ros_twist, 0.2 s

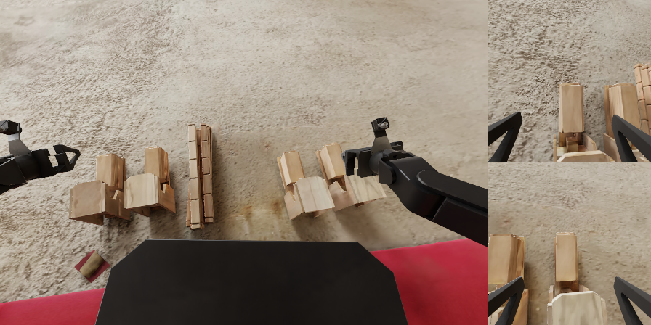R 538 -306 249, 70 0 -71, 14 -98 14, 94. L 510 520 252, 71 1 -70, 15 -98 14, 94. Base. Camera 217 23 762, 49 0 -87, 1 -100 1

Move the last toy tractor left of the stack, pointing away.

finished: true
